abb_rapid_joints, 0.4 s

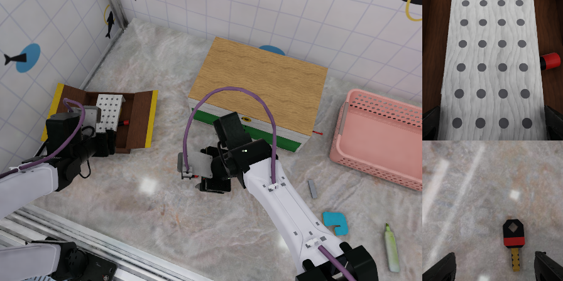R joints 44 129 103 -48 -30 -64, 305 94 72, -16 53 -83, 93 35 4, 57. L joints 17 85 28 9 -1 -1, 325 410 42, 63 22 -74, 32 -95 0, 74. Camera 144 0 753, 36 14 -92, 35 -94 0
T_ROB_R: MoveAbsJ [44.1,128.9,103.2,-47.9,-30.3,-64.0], vmax, fine, tool0;
T_ROB_R: g_MoveTo 56.7;
T_ROB_L: MoveAbsJ [16.6,85.2,28.1,8.6,-0.8,-0.9], vmax, fine, tool0;
T_ROB_L: g_MoveTo 73.6;

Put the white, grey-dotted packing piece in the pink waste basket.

T_ROB_R: MoveAbsJ [41.8,111.6,89.2,-48.7,-26.2,-56.2], vmax, fine, tool0;
T_ROB_R: g_MoveTo 72.8;
T_ROB_L: MoveAbsJ [16.5,81.2,30.5,2.1,-0.8,-0.9], vmax, fine, tool0;
T_ROB_L: g_MoveTo 66.3;
